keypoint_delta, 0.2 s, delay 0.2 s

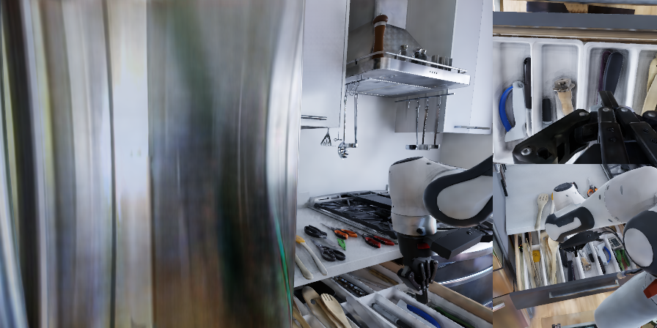R 442 381 554, 15 99 -7, -90 10 -42, 0. Camera 427, 0 10 99, 100 -2 0

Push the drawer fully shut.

R517512446507497484515497487
